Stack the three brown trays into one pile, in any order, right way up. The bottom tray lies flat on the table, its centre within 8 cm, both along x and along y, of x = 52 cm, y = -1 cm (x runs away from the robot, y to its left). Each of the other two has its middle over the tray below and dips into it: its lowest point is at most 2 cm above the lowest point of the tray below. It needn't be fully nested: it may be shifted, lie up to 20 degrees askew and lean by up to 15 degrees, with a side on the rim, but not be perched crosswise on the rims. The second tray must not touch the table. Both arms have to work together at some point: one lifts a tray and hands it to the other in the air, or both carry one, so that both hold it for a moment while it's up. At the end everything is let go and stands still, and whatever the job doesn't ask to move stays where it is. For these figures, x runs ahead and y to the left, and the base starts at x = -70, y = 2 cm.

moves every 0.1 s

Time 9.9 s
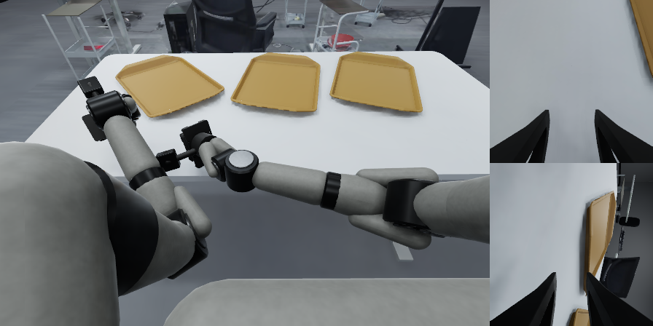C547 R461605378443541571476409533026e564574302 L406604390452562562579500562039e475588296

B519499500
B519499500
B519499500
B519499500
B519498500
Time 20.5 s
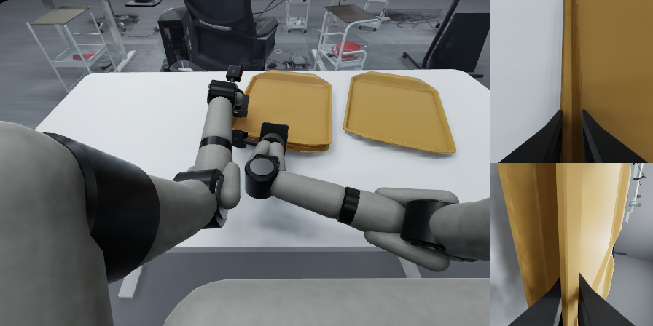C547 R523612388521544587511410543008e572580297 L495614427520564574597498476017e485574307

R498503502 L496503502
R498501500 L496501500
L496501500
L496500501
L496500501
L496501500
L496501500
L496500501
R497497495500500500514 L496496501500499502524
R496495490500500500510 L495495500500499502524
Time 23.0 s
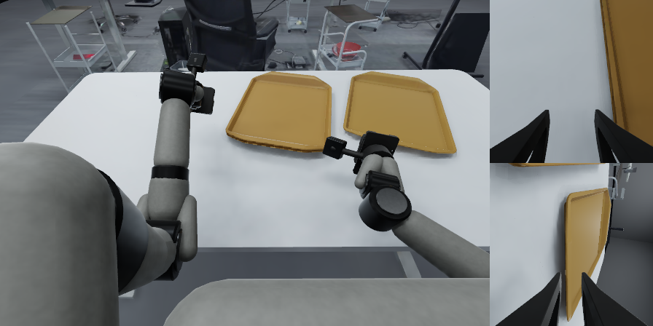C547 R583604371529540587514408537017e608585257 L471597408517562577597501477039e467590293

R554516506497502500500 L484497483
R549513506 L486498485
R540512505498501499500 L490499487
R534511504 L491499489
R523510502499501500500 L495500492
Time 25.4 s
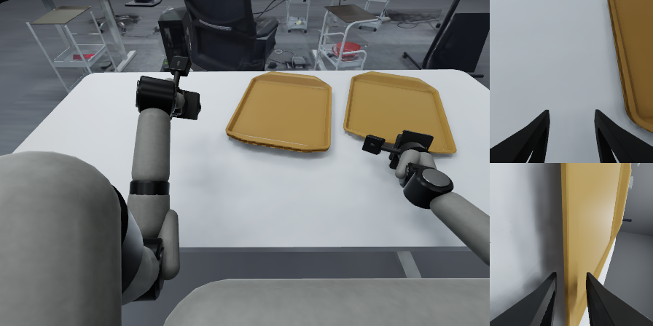C547 R612616385532543584516410540025e609585259 L464596401518561577597500477039e461593288

R501503517
R501501514
R499501511
R499501508
R497500505
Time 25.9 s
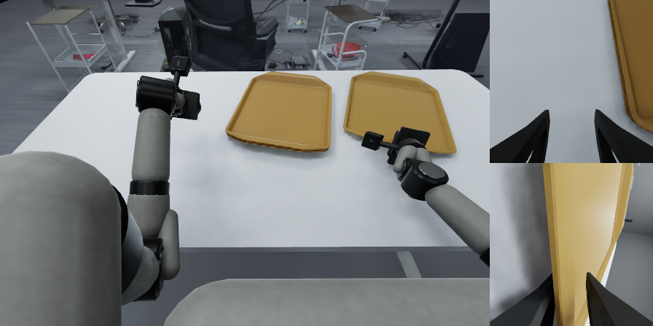C547 R614618390532542585516409539025e607585264 L464596401518561577597500477039e461593288

R496499503
R496499501
R496500501
R496500501
R497500501
R498501500
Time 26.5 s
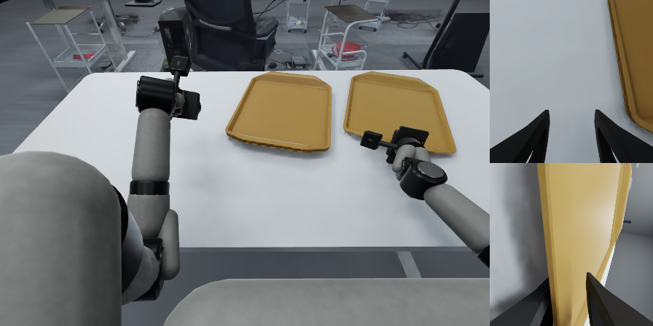C547 R613617391532542585515409539025e606585264 L464596401518561577597500477039e461593288

hold
hold
R499500500500500500475
R500500500500500500475
R501499500500500500489
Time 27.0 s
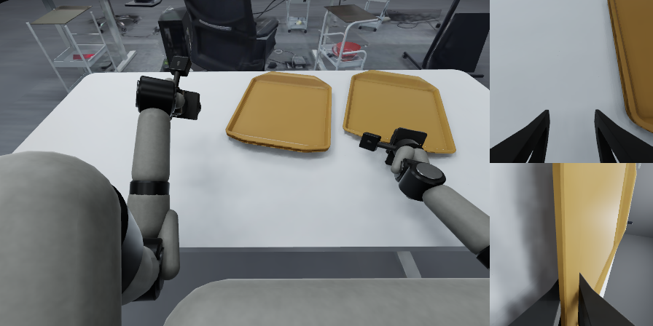C547 R613618390532543585515410540008e606586264 L464596401518561577597500477039e461593288

R502498501501500499492
R501498501501500499492
R501497501501500500492
R501497500
R501498500
R501498500
R501498500
R501498500
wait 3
R500490501
R500481501
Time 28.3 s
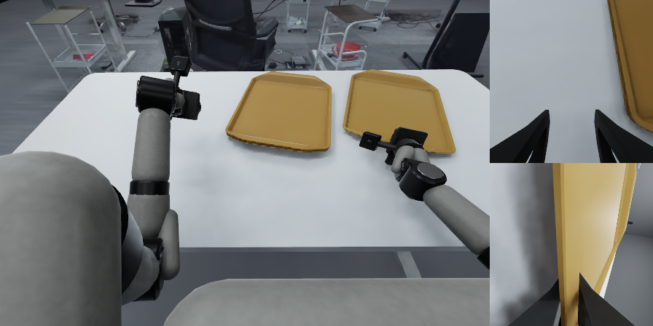C547 R612617390531543585517410540008e607585264 L464596401518561577597500477039e461593288

R500467501
R501456502
R482459502
R463466501501498498492
R447480501501496498492
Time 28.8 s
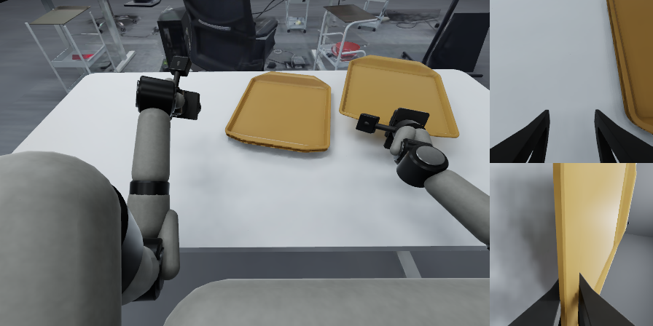C547 R605603389531543585517410540008e610581265 L464596401518561577597500477039e461593288

R444490501501497499492
R445493501501499499492
R443488503502498499492
R443485505503498499492
R446487504503499499492
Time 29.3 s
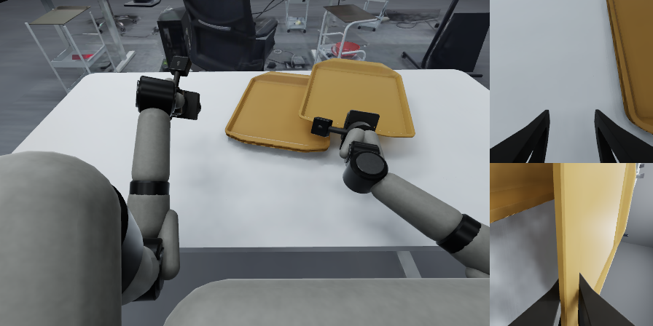C547 R573603388527544585513410542008e601583275 L464596401518561577597500477039e461593288

R444489503503498500492
R441490503503498500492
R442489503503498500492e470497529
R441488504502498500492e468496529
R445487504503498499492
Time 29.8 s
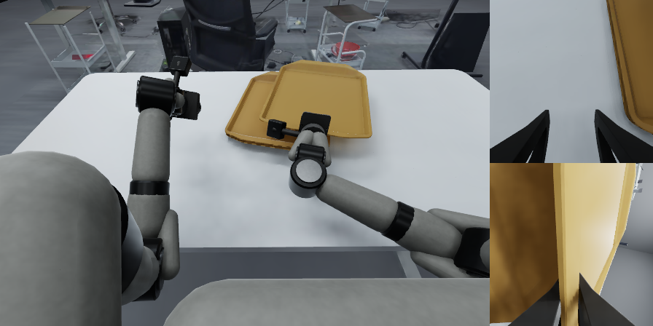C547 R547604387525545586512411543008e588584286 L464596401518561577597500477039e461593288

R447487503503498500492
R452491502502498500492
R457493502
R467500503501498500492e472509503
R474506504500498500492e475515496
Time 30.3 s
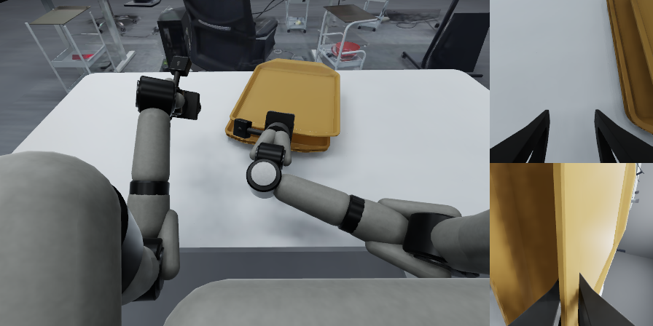C547 R526603388522545587512411543008e573584293 L464596401518561577597500477039e461593288

R487514503498499500492
R495518501497500501492
R498511502
R498506502500500500492
R497504501
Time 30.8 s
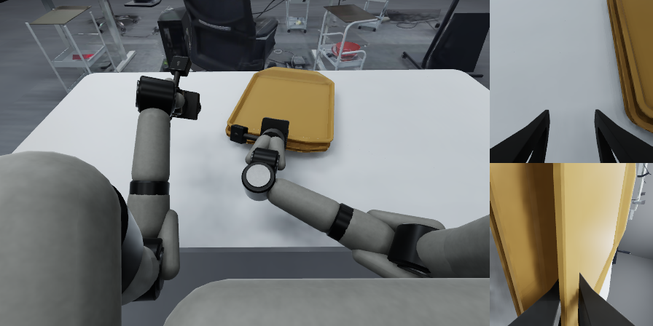C547 R523609389522547585512412545008e568589291 L464596401518561577597500477039e461593288

R497503500e496504497
R497503499e497504496
R497502499
R497502499
R497502499
R497502499
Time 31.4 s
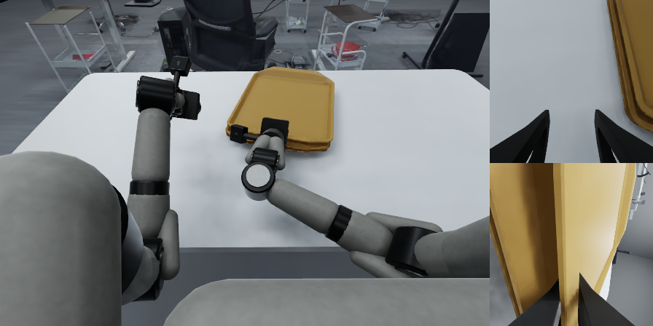C547 R523610389522547586512412545008e567590290 L464596401518561577597500477039e461593288

R497501499
R498501499
hold
hold
R498499495499499500514
R497496491500500500509
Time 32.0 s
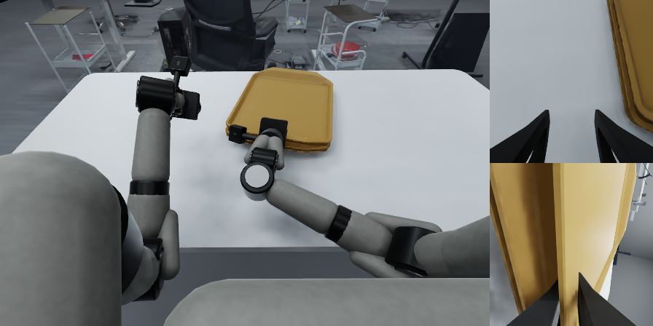C547 R522609388521548585512412546014e567590290 L464596401518561577597500477039e461593288

R496493483500500500507
R499492479
R498490472e508501495
R498489467e508500495
R508487469
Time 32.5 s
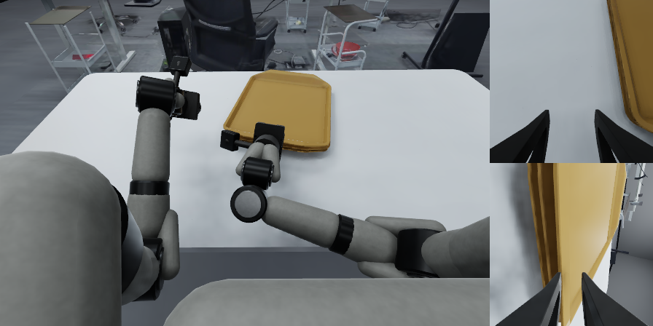C547 R518603376521547586512412545018e569589290 L464596401518561577597500477039e461593288

R519488474
R528482487e523505485
R524489490e518513478
R520500491
R515502492
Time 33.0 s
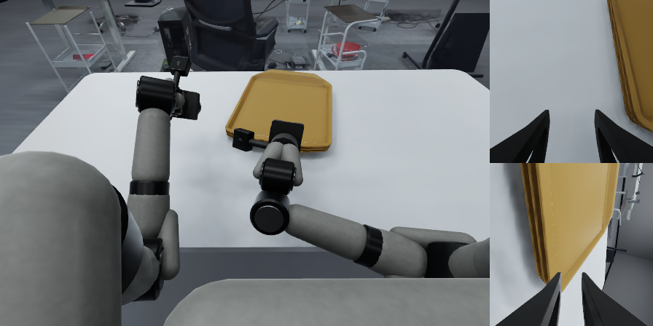C547 R527596368520546586512411545018e579590284 L464596401518561577597500477039e461593288

R509501496e504507489
R505503499e500508491
R503507498
R502505499
R501503499
R501504499
R501504499
R501502500
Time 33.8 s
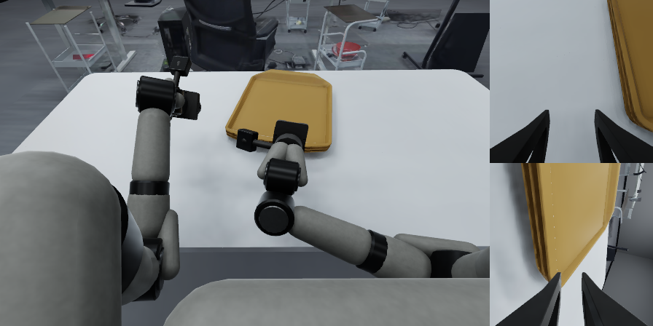C547 R528596367521547586512412546018e579591282 L464596401518561577597500477039e461593288

hold
hold
hold
hold
hold
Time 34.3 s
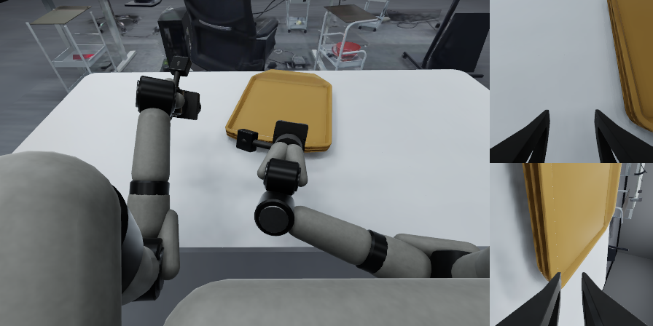C547 R528596367521547586512412546018e579591282 L464596401518561577597500477039e461593288

hold
hold
hold
hold
hold
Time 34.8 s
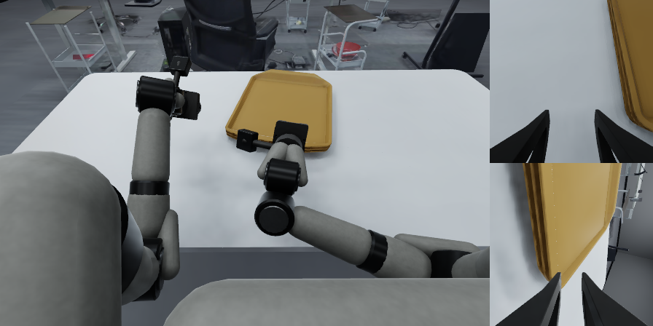C547 R528596367521547585512412546018e579591282 L464596401518561577597500477039e461593288

hold
hold
hold
